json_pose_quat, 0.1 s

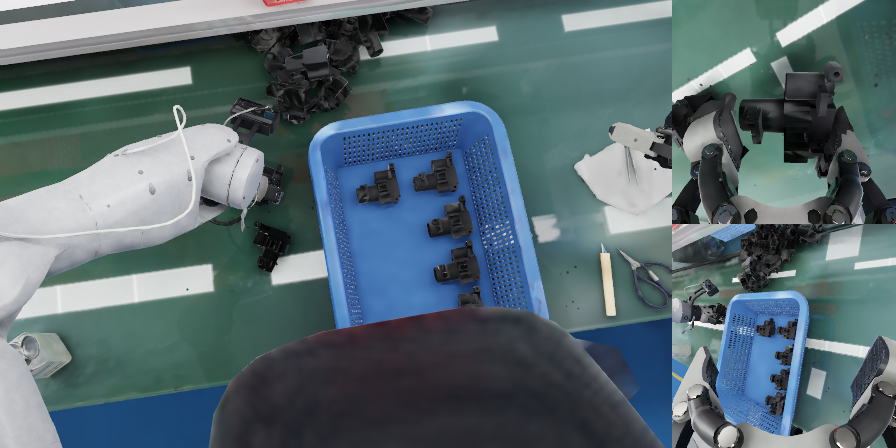R 391 -378 320, 69 49 -53, 19 -83 -52, 121. L 447 111 48, 14 -7 -99, -45 -89 0, 75. Camera 189 14 1007, 19 -3 -98, -14 -99 0
{"right": {"position": [0.391, -0.378, 0.320], "rotation": [0.288, -0.875, 0.021, -0.387], "gripper": 0.121}, "left": {"position": [0.447, 0.111, 0.048], "rotation": [0.018, 0.970, -0.229, 0.078], "gripper": 0.075}}

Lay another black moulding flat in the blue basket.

{"right": {"rotation": [0.288, -0.876, 0.020, -0.387]}, "left": {"position": [0.445, 0.103, 0.112], "rotation": [0.017, 0.978, -0.191, 0.082], "gripper": 0.034}}
